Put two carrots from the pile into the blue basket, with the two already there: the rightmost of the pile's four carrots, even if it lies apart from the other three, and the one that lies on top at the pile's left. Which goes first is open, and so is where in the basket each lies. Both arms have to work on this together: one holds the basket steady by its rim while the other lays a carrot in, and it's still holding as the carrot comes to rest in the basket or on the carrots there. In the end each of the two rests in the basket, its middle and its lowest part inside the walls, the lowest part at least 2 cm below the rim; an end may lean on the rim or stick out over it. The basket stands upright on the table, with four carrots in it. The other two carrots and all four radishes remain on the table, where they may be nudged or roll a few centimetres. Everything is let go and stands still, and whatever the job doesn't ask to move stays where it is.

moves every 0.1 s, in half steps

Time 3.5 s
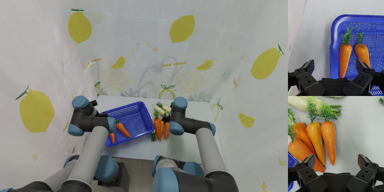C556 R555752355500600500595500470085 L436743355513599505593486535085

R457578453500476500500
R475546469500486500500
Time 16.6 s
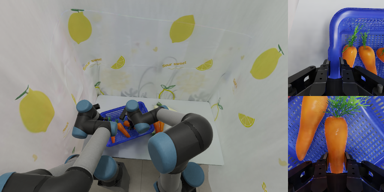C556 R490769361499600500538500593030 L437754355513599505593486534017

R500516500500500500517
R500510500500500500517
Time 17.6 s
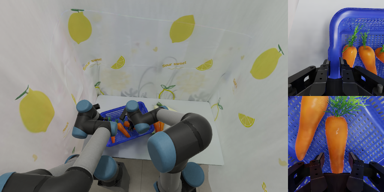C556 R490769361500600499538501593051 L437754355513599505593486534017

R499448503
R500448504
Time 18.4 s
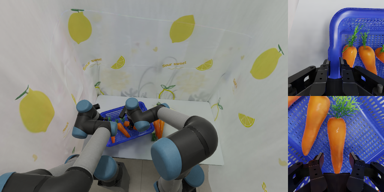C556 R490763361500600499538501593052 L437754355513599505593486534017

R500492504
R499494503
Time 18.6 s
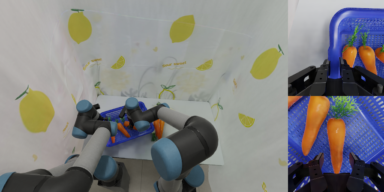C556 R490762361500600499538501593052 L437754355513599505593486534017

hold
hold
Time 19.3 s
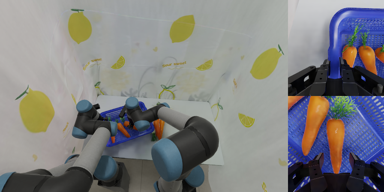C556 R490761362499600499539501592052 L437754355513599505593486534017

R593408512479556528500
R630364507471584544500
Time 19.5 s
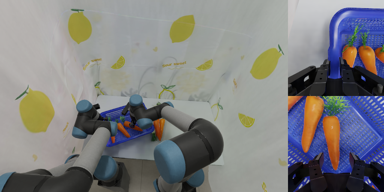C556 R495757363494600496547506588052 L437754355513599505593486534017

R646336499466602555500
R640334488470604558500
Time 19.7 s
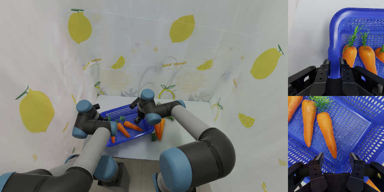C556 R502750363486599493559514580052 L437754355513599505593486534017

R611362485475588551500
R572406486484562535500
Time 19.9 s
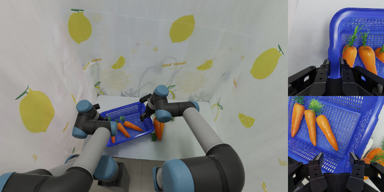C556 R511737363469595491574529561052 L437754355513599505593486534017

R541446490489538522500
R520474492494520511500
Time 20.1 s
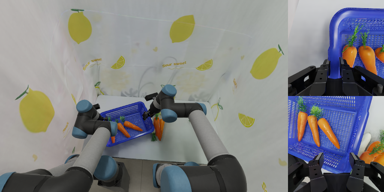C556 R514733362463593493578535553052 L437754355513599505593486534017

R509490494498508505500
R504498494
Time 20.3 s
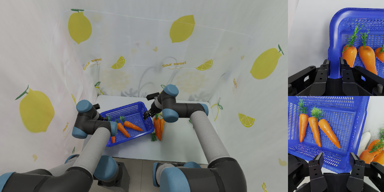C556 R515732362462592493578536551052 L437754355513599505593486534017

R502502495
R500502496
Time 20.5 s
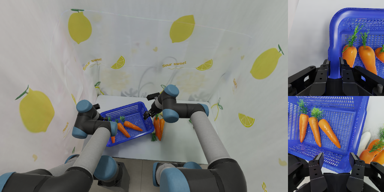C556 R515732362462592493578536550052 L437754355513599505593486534017

hold
hold
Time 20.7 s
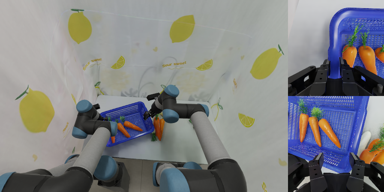C556 R515732361462592493578537550052 L437754355513599505593486534017

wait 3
R515514505496504502500
R552548511492516507500
R599588514487530516500
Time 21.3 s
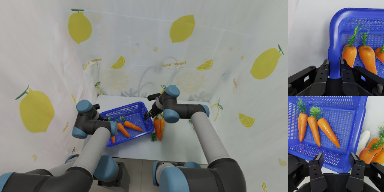C556 R516733362461592493579537550052 L437754355513599505593486534017

R636620511484544524500
R646630503485550528500
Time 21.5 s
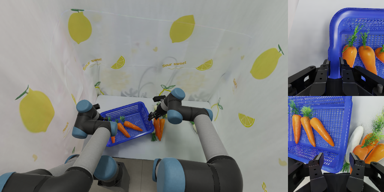C556 R525741363456590493581543540052 L437754355513599505593486534017

R626612496489546526500
R588578494492534518500
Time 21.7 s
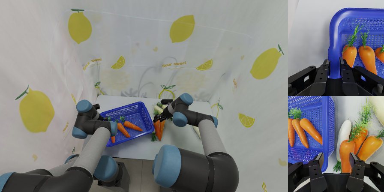C556 R533749363451587495582548531052 L437754355513599505593486534017

R554548495496520512500
R529524497499512507500
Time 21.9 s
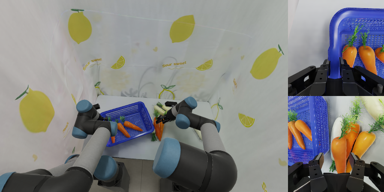C556 R537752362448585497582551526052 L437754355513599505593486534017

R514512498499506503500
R506506500
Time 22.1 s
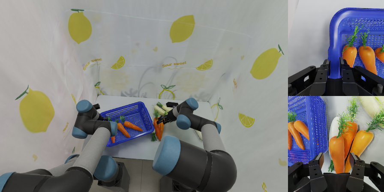C556 R538753362447585497582552525052 L437754355513599505593486534017

R503502501
hold
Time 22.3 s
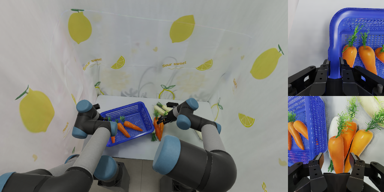C556 R538753362447585497582552524052 L437754355513599505593486534017

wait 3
R492510501501500497500
R486518502502500495500
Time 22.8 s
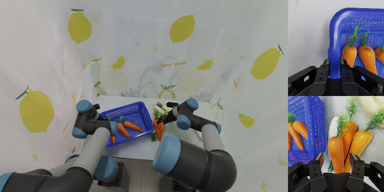C556 R538753362447585498582552524052 L437754355513599505593486534017

R478528500503500492500
R476536499501500493500
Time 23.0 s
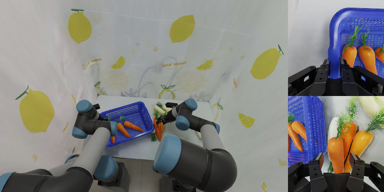C556 R537755362448586498583550524052 L437754355513599505593486534017

R473540498
R475542497
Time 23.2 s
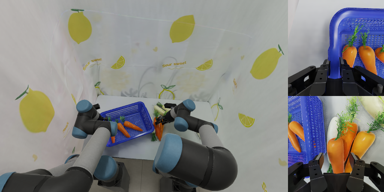C556 R536757363449586499584549524052 L437754355513599505593486534017

R477538496
R479536496
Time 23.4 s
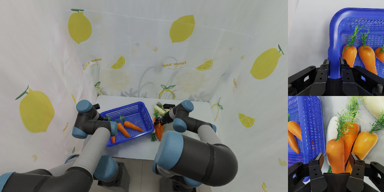C556 R534760362450587499584549524052 L437754355513599505593486534017

R481528497
R486522497
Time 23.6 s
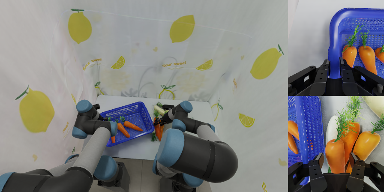C556 R533761362450587499584549524052 L437754355513599505593486534017

R488516498500498500460
R493510499500498500460
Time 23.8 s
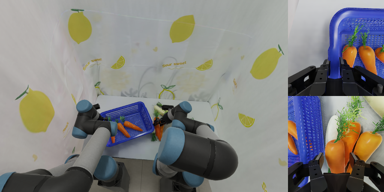C556 R533762362450587499584549524052 L437754355513599505593486534017

R495506498500498500460
R497502497
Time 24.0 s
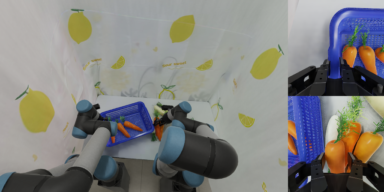C556 R532763362450587498584549525041 L437754355513599505593486534017

R497502497500498500460
R498500496500500500463
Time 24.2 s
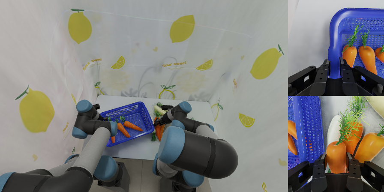C556 R532763362450587499584549525036 L437754355513599505593486534017

R498500496500500500464
R498500496500500500464
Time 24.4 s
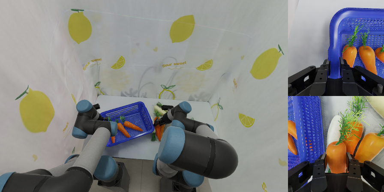C556 R532763362450587499584549525036 L437754355513599505593486534017

R504488498
R510478498
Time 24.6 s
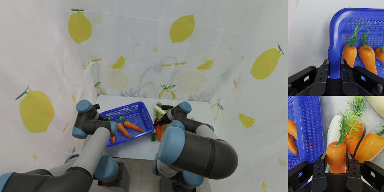C556 R532763362450587498584549524035 L437754355513599505593486534017

R517468500
R522462502
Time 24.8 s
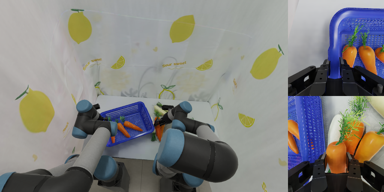C556 R533761362450586498584549524035 L437754355513599505593486534017

R525458503
R523462504
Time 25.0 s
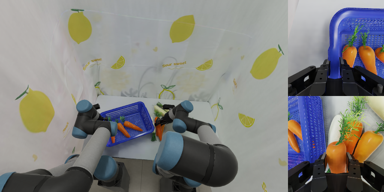C556 R534759362450586498584549524035 L437754355513599505593486534017

R524460505
R524460505
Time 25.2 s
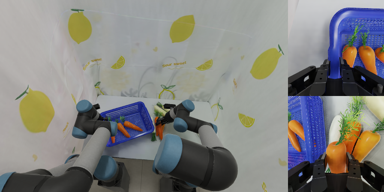C556 R535757362450586498584549524035 L437754355513599505593486534017

R526456505
R528454504
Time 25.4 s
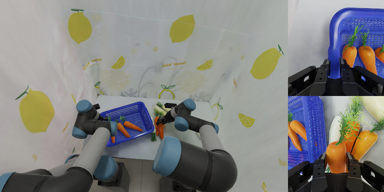C556 R537754362450586498584549524035 L437754355513599505593486534017

R528454506
R524460505
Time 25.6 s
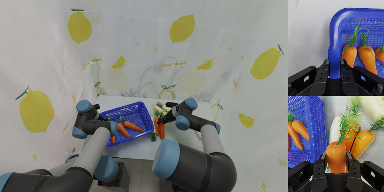C556 R538752362450586498584549524035 L437754355513599505593486534017

R519470505
R512480504
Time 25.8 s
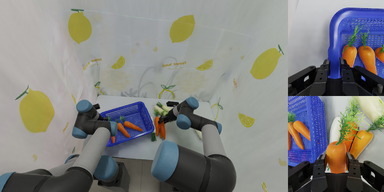C556 R539750362450586498584549524035 L437754355513599505593486534017

R508486503
R506492504
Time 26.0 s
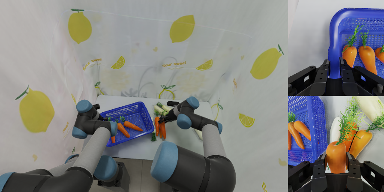C556 R540749362450586498584549524035 L437754355513599505593486534017

R504494505
R504496505
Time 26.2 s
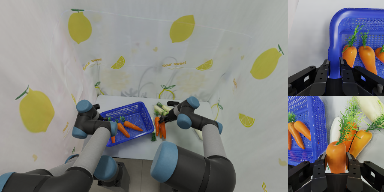C556 R540749362450586498584549524035 L437754355513599505593486534017

R503496503
R503496503
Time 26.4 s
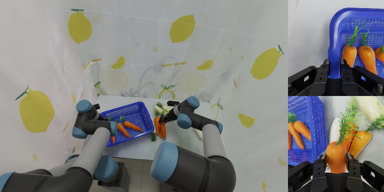C556 R540749362450587498584549524035 L437754355513599505593486534017

hold
hold
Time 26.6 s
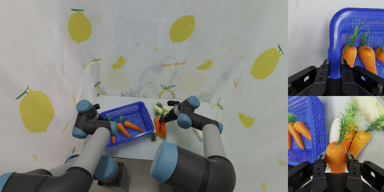C556 R540749362450587499584549525035 L437754355513599505593486534017

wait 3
R496500502499498498490
R487494510495492493490
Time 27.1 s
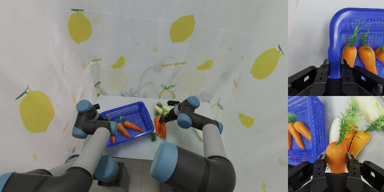C556 R540748363450587498584549525035 L437754355513599505593486534017

R472486522491482484490
R453478539489472474490
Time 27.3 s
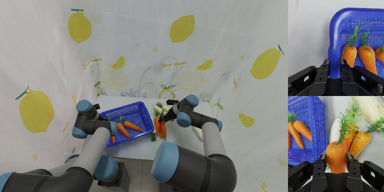C556 R539748364453588496584547527035 L437754355513599505593486534017

R428470555487462464490
R397464570490456454490
